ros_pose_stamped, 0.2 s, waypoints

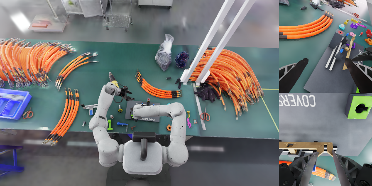R 453 30 76, 50 -4 -87, 6 100 -1, 35. L 549 100 150, 11 -74 -66, -90 -36 25, 82. Camera -104 26 1395, 48 0 -88, 3 -100 1
right_pose: {position: {x: 0.4528, y: 0.0296, z: 0.0761}, orientation: {x: 0.030, y: 0.966, z: -0.013, w: 0.258}}
right_gripper: {position: 0.0347}
left_pose: {position: {x: 0.5486, y: 0.1002, z: 0.1500}, orientation: {x: 0.783, y: -0.467, z: 0.262, w: 0.317}}
left_gripper: {position: 0.0822}

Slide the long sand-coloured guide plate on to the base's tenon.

right_pose: {position: {x: 0.4554, y: 0.0295, z: 0.0771}, orientation: {x: 0.030, y: 0.965, z: -0.013, w: 0.259}}
right_gripper: {position: 0.0000}
left_pose: {position: {x: 0.5486, y: 0.1002, z: 0.1499}, orientation: {x: 0.782, y: -0.467, z: 0.262, w: 0.318}}
